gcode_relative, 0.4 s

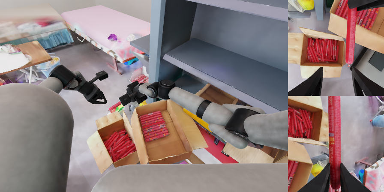R 569 136 678, 30 58 -76, 59 51 62, 14. L 530 256 707, 16 -47 -87, -79 -59 17, 42. Base. Camera 64 58 1217, 69 0 -72, -1 -100 0

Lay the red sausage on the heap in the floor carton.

T1 G91 G1 X9.1 Y12.8 Z-0.7 A0.1 B-1.9 C1.3 S0.0
